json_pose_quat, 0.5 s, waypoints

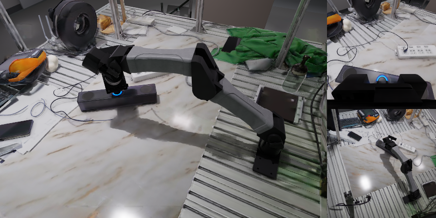R 588 32 76, 52 -51 -68, -70 -72 0, 24. Camera 127 512 645, 32 -60 -73, -89 -45 -2
{"arm": {"position": [0.588, 0.032, 0.076], "rotation": [0.150, 0.850, -0.346, 0.368], "gripper": 0.024}}

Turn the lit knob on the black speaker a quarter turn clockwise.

{"arm": {"position": [0.587, 0.031, 0.076], "rotation": [0.155, 0.849, -0.346, 0.367], "gripper": 0.063}}
